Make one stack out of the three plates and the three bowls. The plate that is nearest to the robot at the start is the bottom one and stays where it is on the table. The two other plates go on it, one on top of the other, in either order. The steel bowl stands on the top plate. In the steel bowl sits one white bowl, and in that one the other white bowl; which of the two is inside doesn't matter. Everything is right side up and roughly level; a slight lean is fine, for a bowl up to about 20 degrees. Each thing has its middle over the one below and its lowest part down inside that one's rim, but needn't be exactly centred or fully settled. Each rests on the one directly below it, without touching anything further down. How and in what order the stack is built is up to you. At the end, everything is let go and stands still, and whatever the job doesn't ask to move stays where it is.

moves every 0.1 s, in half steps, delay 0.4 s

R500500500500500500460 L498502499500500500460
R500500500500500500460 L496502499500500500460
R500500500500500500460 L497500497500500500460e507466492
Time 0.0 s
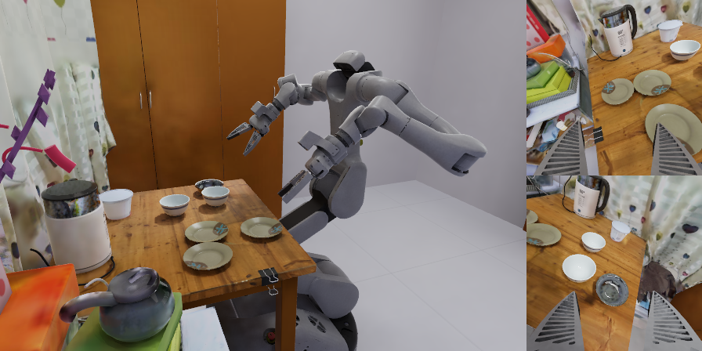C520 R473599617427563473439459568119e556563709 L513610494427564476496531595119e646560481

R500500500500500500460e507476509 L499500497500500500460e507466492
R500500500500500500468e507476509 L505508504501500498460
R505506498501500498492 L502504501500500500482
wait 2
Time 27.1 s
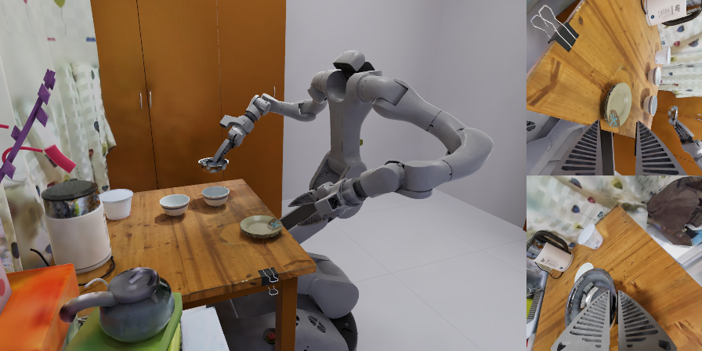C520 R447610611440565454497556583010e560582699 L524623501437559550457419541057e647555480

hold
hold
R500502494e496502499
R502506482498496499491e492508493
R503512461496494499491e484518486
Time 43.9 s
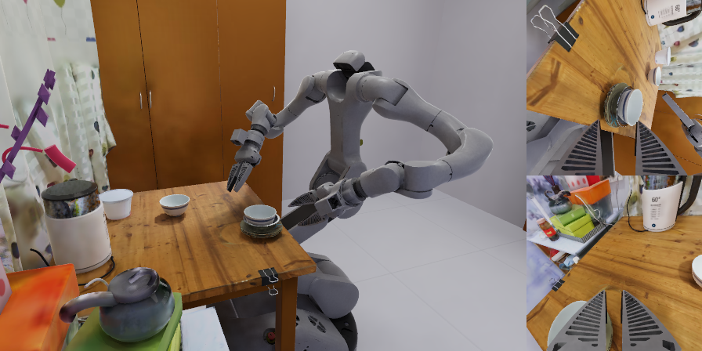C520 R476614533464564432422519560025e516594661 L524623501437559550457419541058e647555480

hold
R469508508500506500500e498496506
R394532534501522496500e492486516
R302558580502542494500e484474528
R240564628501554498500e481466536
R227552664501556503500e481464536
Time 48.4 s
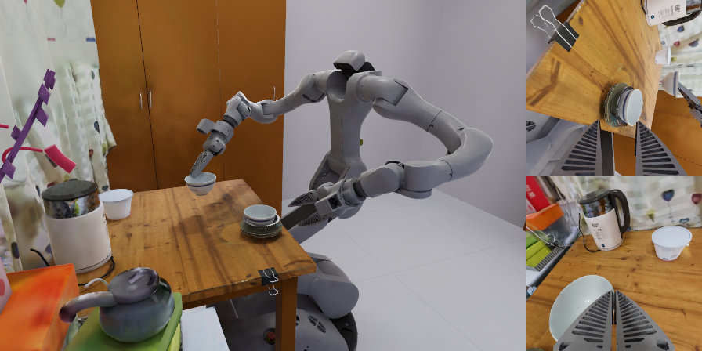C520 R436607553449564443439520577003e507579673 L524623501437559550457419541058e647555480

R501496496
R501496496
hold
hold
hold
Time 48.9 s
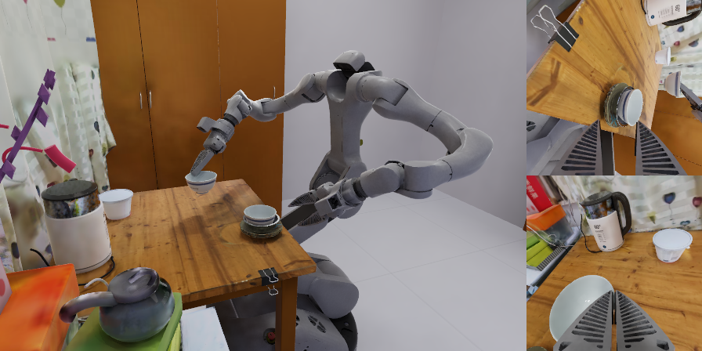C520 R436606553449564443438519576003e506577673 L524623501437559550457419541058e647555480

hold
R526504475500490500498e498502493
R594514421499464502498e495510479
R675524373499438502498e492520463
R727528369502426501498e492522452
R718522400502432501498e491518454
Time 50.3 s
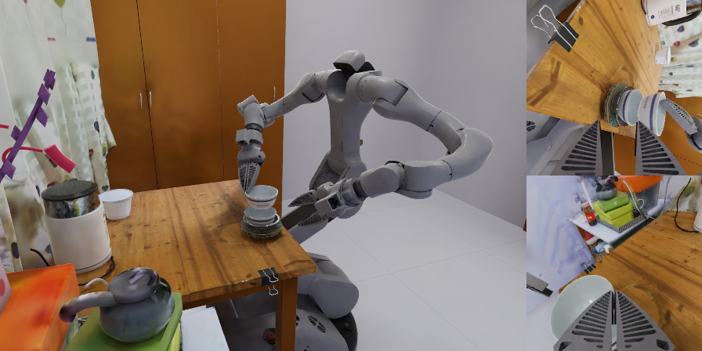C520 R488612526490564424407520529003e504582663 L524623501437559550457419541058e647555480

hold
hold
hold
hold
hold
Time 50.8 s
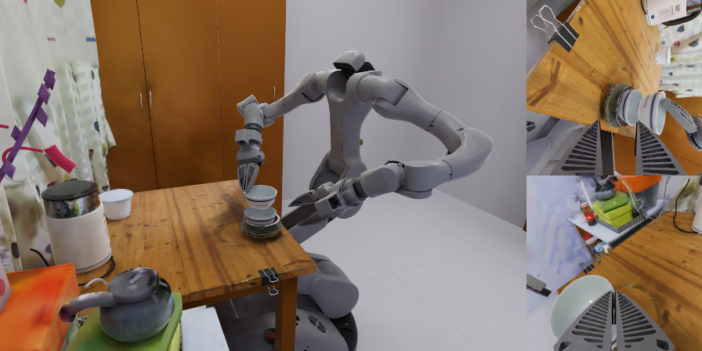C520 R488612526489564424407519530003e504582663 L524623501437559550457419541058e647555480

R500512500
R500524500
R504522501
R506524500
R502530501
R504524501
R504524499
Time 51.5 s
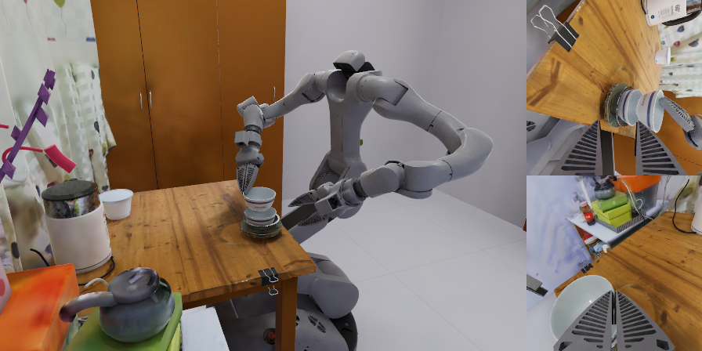C520 R487614526489564424406518529003e505583663 L524623501437559550457419541058e647555480

R504528499
R506522500
R504522499
R504530499
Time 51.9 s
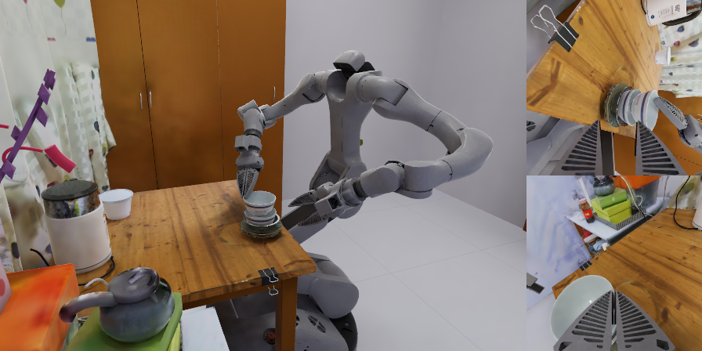C520 R487618526489564424406518530003e507584664 L524623501437559550457419541058e647555480

R506524500
R506518500
R503516499
R504512501501500498518
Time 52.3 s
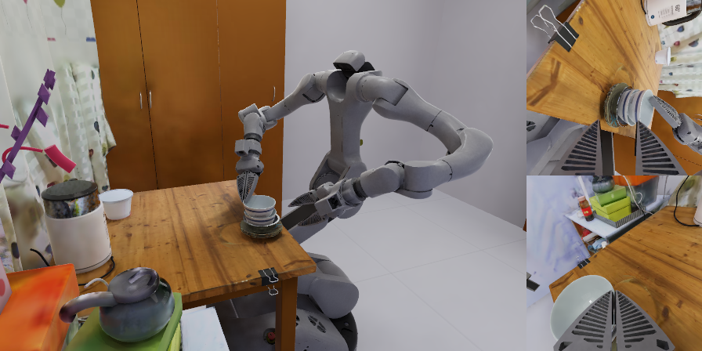C520 R487623526489564424406518530003e508585665 L524623501437559550457419541058e647555480

R504506499499500497518
R504504499499500497513
R502506501
R502506501
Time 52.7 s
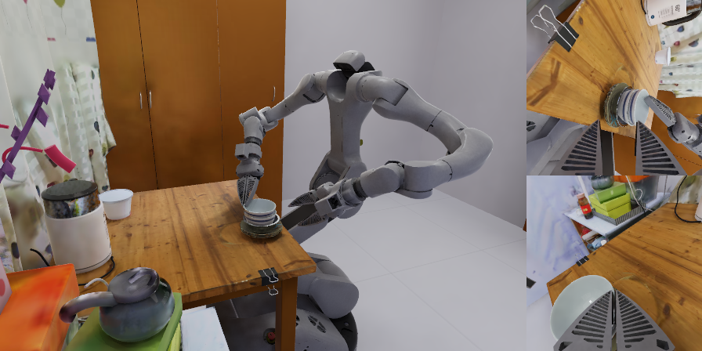C520 R487626526489564424406519530005e510586665 L524623501437559550457419541058e647555480

R502504501
R502504501
R496476505
R488450509
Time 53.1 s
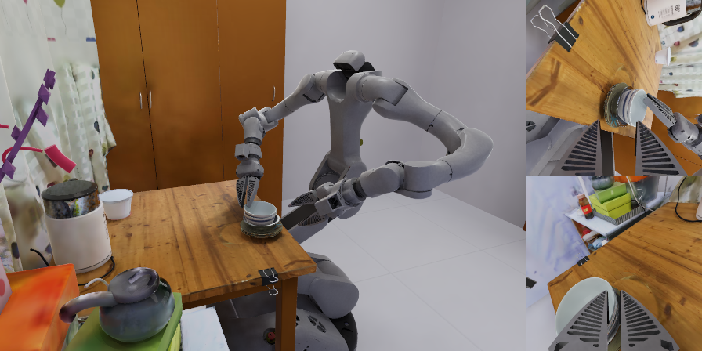C520 R487626526489564424406519529019e509586666 L524623501437559550457419541058e647555480

R475428536501500503529
R470422561501500503529
R468434571501500503527
R475448570501500503515
R486474544502500501507
R498496516
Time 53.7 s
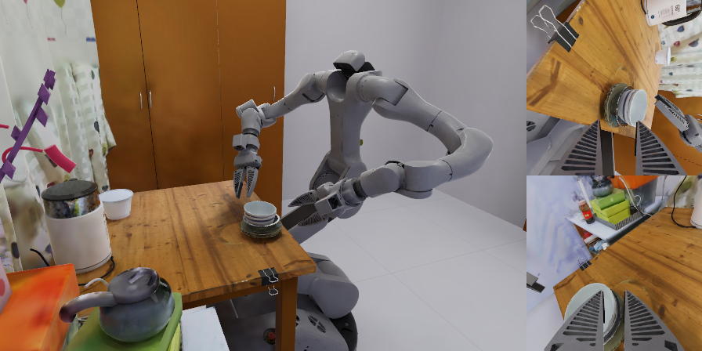C520 R484615531490564424407521530039e507582668 L524623501437559550457419541058e647555480

R505500504
hold
hold
hold
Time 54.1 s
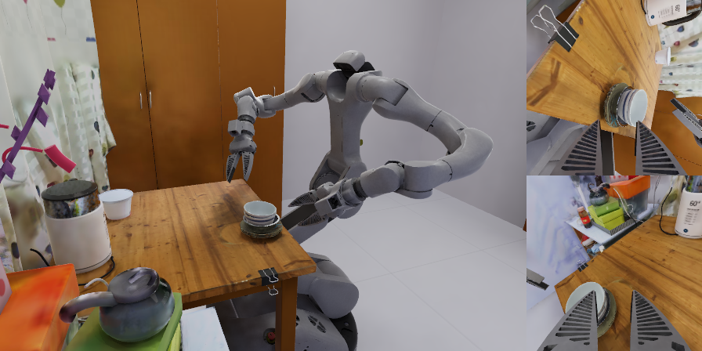C520 R480607541489564424407520530059e506574677 L524623501437559550457419541058e647555480

hold
hold
hold
hold
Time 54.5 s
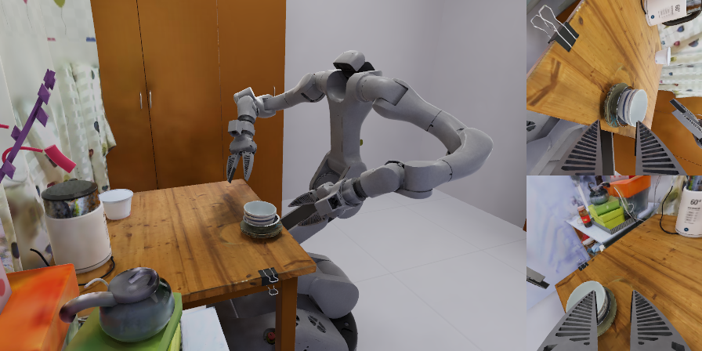C520 R480607541489564424407520530059e506574677 L524623501437559550457419541058e647555480

hold
hold
hold
hold
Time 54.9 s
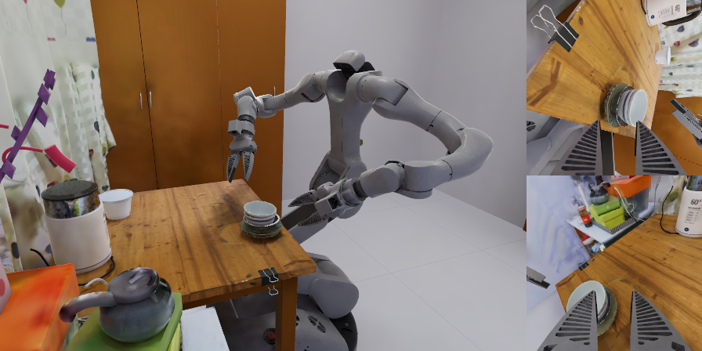C520 R480607541489564424407520530059e506573677 L524623501437559550457419541058e647555480

hold
hold
hold
hold
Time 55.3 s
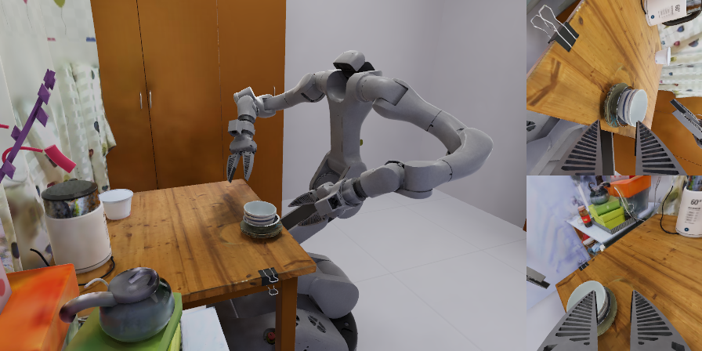C520 R480607541489564424407520530059e506573677 L524623501437559550457419541058e647555480

hold
hold
hold
hold
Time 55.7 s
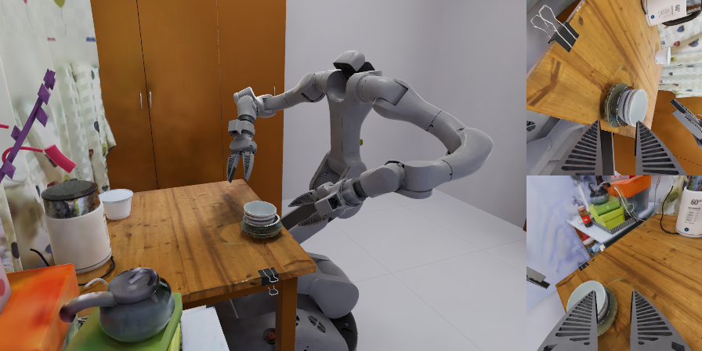C520 R480607541489564424407520530059e506573677 L524623501437559550457419541058e647555480

done
